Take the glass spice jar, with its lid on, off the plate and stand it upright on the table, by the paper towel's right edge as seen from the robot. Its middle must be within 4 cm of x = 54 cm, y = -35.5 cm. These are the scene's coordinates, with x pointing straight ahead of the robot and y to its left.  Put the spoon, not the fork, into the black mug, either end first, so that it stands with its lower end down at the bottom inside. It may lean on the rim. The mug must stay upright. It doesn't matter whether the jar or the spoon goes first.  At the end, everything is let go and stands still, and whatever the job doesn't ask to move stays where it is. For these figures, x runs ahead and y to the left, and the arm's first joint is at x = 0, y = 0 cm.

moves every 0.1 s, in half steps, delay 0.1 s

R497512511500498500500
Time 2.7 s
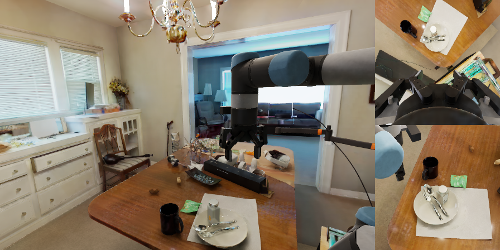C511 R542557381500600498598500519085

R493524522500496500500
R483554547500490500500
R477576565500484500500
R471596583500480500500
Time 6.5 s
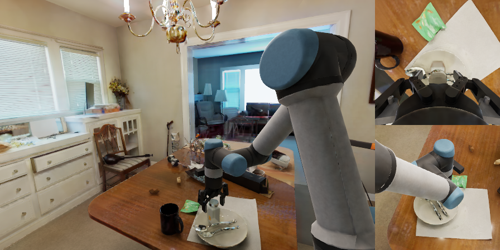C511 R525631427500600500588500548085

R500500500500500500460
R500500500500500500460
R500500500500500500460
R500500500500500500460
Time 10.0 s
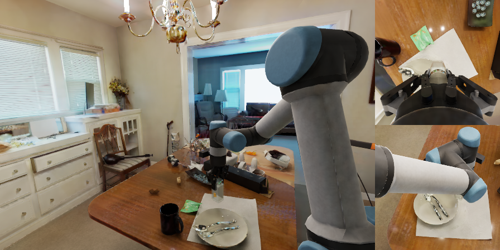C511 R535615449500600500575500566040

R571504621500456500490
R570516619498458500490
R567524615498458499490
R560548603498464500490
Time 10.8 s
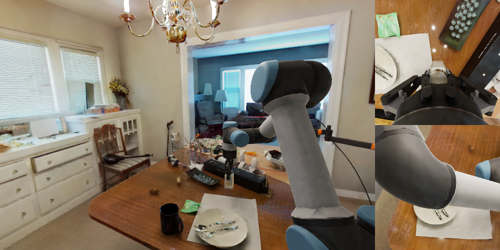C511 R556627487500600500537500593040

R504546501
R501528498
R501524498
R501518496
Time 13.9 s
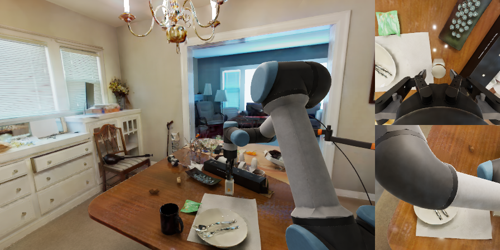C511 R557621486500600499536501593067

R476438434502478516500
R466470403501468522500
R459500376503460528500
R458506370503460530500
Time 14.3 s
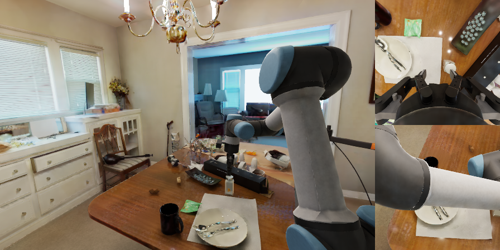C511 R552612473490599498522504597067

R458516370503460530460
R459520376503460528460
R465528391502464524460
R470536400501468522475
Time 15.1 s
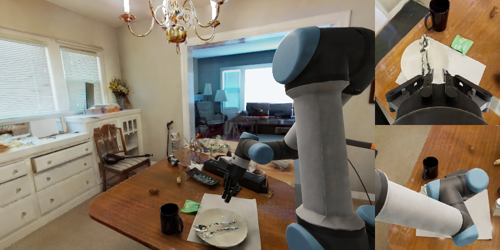C511 R539625433461592489478503597026

R482534443501482512500
R486524460500486508500
R494510483499494504500
R498506490
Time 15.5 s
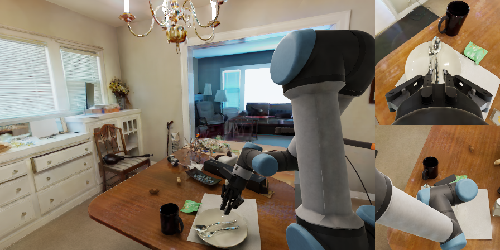C511 R536631423456589485467500594026

hold
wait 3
R493510498
R488520495
R482536492
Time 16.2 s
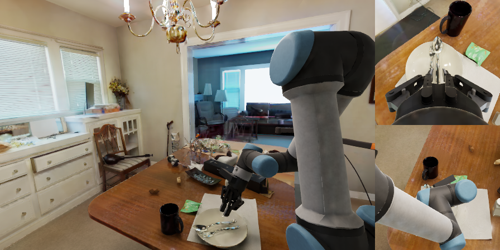C511 R536632422456588484467500594026

R479542491
R480542493
R482536492
R486528495
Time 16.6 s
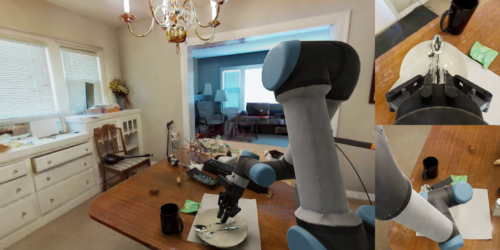C511 R532639421456588484466500594026

R488522495
R493510498
R496504499
hold
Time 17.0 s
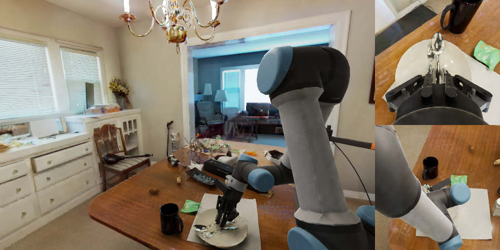C511 R531643420456588484466500594026

hold
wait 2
R498498500502500500475
R500498502502500500475
R500500500500500500475
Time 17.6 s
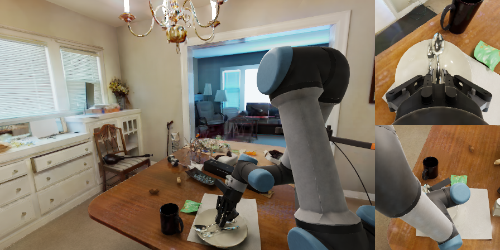C511 R530643420456588484466500594013

R500500502500500500487
R500500502500500500487
R500500502500500500487
hold
hold
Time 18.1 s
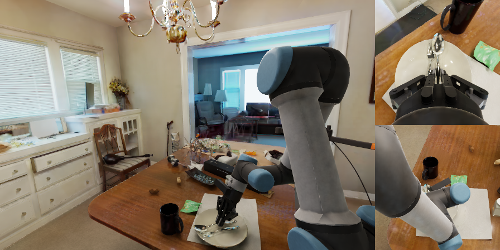C511 R530643420456588484466500594014

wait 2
R500486500
R500472500
R498438500503500495490
R495414503505500488490
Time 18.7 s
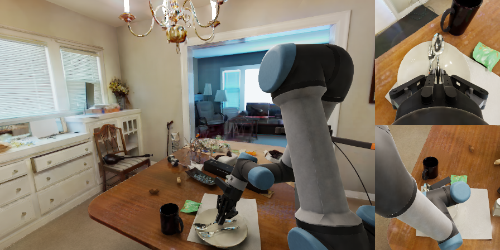C511 R530639420456588484466501594014

R483390506513500468490
R475382506519500452490
R465378507524500439490
R463380507524500437490
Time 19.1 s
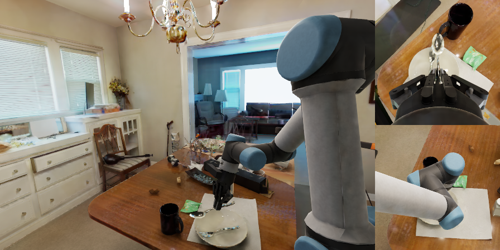C511 R527618421482598493467500594014

R439398511525500434490
R420412511525500434490
R394436513525500434490
R384446514523500435490
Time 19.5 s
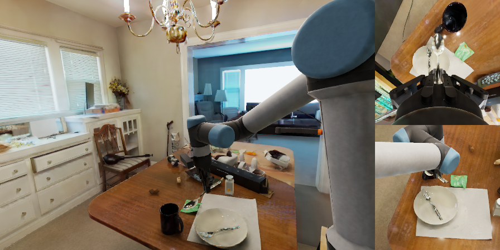C511 R514601423524597508467500594014

R380458515524500437490
R384458514522500439490
R412470511517500453490
R436480507512500466490
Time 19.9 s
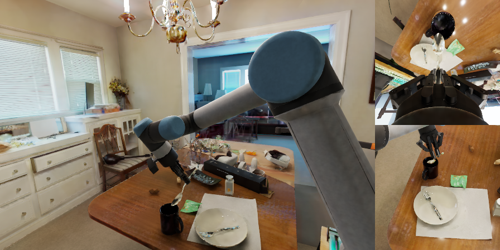C511 R495594426555581519467500594014

R472492503504500485490
R486498501
hold
hold
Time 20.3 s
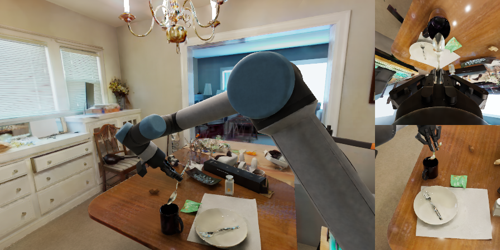C511 R489593427563574522467500595014

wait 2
R498510499
R494518499
R489542498
R487560499
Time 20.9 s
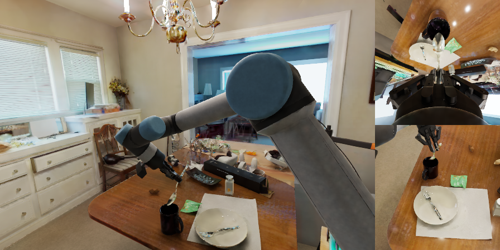C511 R488595427563574522467500594014

R489580497
R491586496
R492584494
R494576493
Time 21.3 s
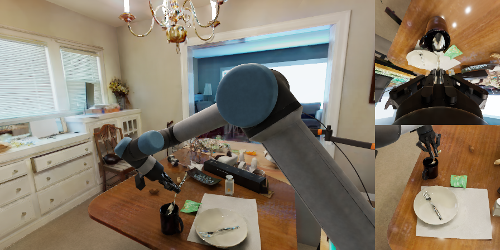C511 R487608427563574522467500594014

R496560493
R499546494
R499530496
R499520496
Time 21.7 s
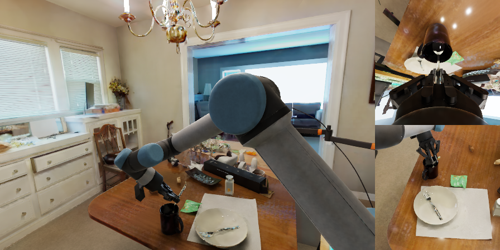C511 R486618426563574522467500594014

R501510496
R501506496
R501504496
R499502496
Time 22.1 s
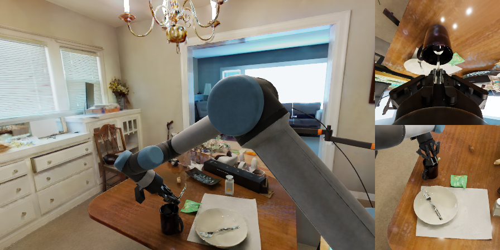C511 R486620426563574522467500594014

R499502496
hold
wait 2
R502502500500498500519
R502502500500498500519
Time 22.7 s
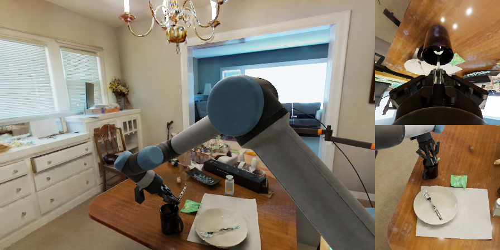C511 R485620426563574522467500594014

R500500500500500500519
R498496500500500500510
hold
hold
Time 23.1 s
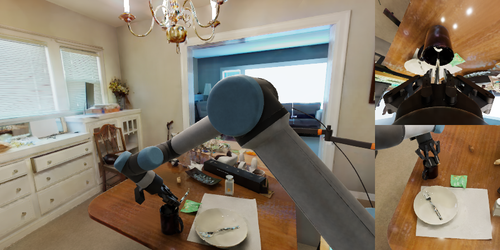C511 R486620426563574522467501594032

hold
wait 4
R493488498
R484476494
R469444489502500501540
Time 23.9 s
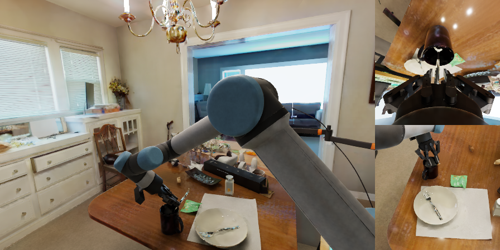C511 R485619425564574522466501594032

R457420486502500501540
R455400486500500502540
R457396486500500500539
R469416491500500502527
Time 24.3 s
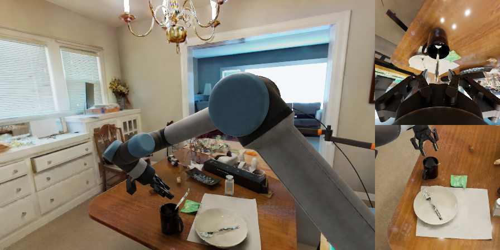C511 R478606423564574522466500594064

R478438493500500502515
R491470496
R493484498
R498494499
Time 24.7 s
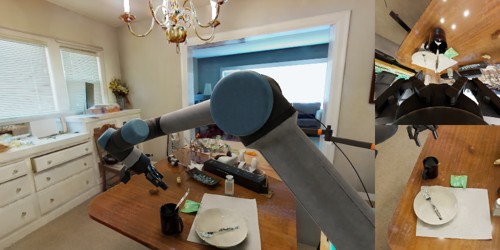C511 R475596422563574522466500594085

R498496500
hold
hold
hold
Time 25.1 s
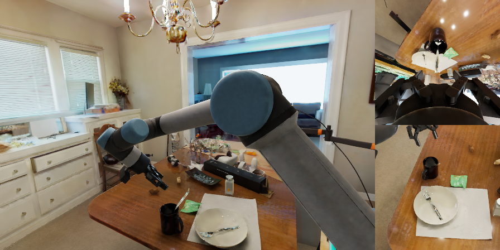C511 R475596422563574522466500594085

hold
hold
hold
hold
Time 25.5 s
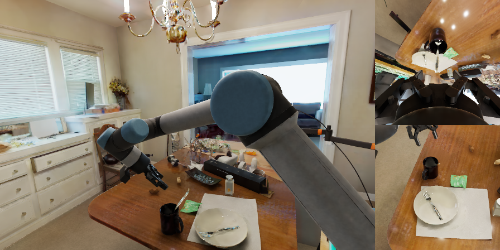C511 R475596422563574522466500594085

hold
hold
hold
hold
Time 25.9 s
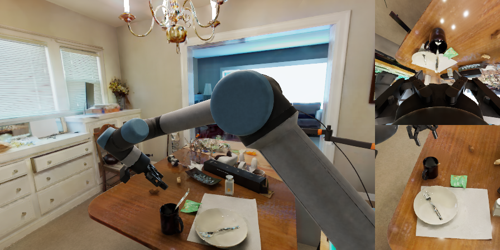C511 R475596422563574522466500594085

done
